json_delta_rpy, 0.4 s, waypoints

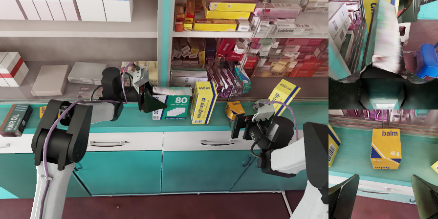R 455 -314 942, 95 15 -27, 16 -99 0, 86. L 501 -12 1008, 0 -100 0, -100 0 3, 35. Camera -8 14 1591, 63 -4 -78, -2 -100 3

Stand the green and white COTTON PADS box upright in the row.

{"right": {"grip": 1.00}, "left": {"position": {"x": 3.3, "y": -2.3, "z": -15.3}, "rotation": {"roll": -0.1, "pitch": -1.2, "yaw": 1.5}, "grip": 0.35}}
